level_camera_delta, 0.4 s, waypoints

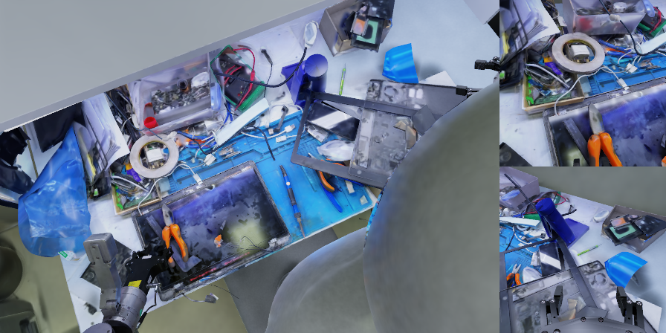R 441 558 347, -63 58 52, 65 3 76, 69. L -216 756 28, 5 73 68, 98 -18 12, 29. Camera 819, 0 96 28, 100 0 0

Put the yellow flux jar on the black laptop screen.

L462457515508504523517
